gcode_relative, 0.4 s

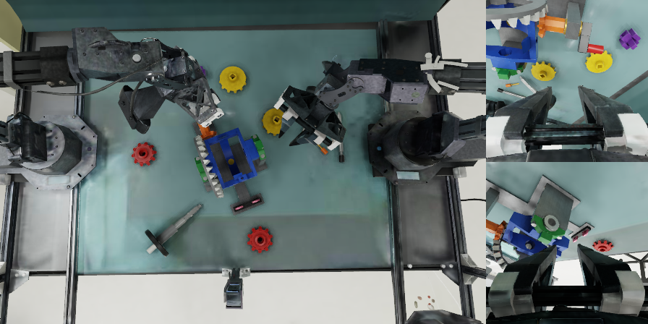R -2 -127 166, -27 41 -87, -58 -79 -19, 29. L 76 52 212, 11 -27 -96, 86 50 -4, 34. Camera -161 -10 797, 16 -2 -99, -2 -100 2

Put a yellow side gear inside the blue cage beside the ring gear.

T1 G91 G1 X0.8 Y-9.8 Z5.8 A0.6 B-4.6 C9.8 S28.4
T2 G91 G1 X54.3 Y-20.9 Z-1.9 A6.3 B3.0 C4.1 S36.7
